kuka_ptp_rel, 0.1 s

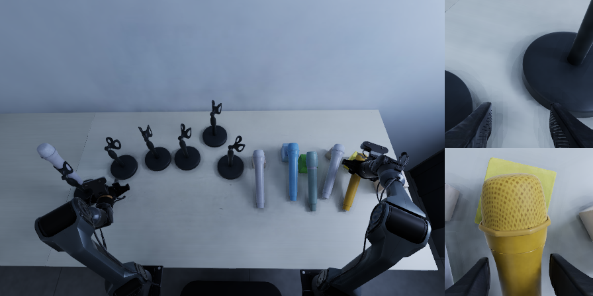R joints -25 113 -73 5 35 -7, 399 -493 74, 34 -12 -93, -40 -92 -3, 51. L joints 35 116 -31 16 -46 -3, 348 496 36, 77 31 -57, 37 -93 -1, 48. Camera 4 1 967, 48 4 -87, 2 -100 -3

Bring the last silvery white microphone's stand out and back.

R: PTP_REL {A1 -0.10, A2 -0.72, A3 0.14, A4 -0.01, A5 0.64, A6 -0.06}
R: GRIP(52.2)
L: PTP_REL {A1 1.79, A2 -0.33, A3 1.00, A4 -0.03, A5 -0.70, A6 0.13}
L: GRIP(47.9)
